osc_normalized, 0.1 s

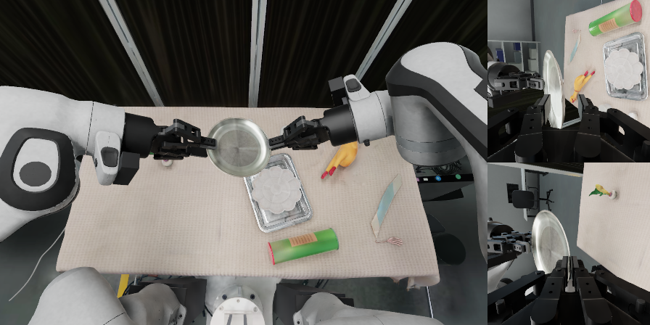R 375 -63 392, -12 90 -43, 9 -42 -90, 5. L 346 88 413, 13 -84 -53, -5 53 -85, 35. Camera 117 -1 893, 39 1 -92, 5 -100 1

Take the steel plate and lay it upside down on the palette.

[0.000, 0.000, 0.000, 0.000, 0.000, 0.000, 1.00, 0.001, -0.002, 0.002, 0.000, 0.000, 0.000, 0.99]
